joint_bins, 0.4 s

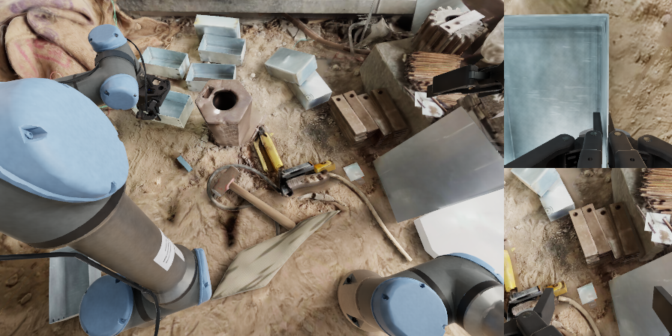R joints -72 -53 -113 -76 82 15, 372 -358 419, 48 2 -88, 1 -100 -1, 87. L joints -72 -107 -108 -55 90 123, 560 352 83, 0 0 -100, -96 27 0, 4. Camera 71 -2 761, 40 2 -92, 1 -100 -2

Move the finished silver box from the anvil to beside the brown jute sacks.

128 128 128 128 128 128 254 128 120 123 142 128 128 0
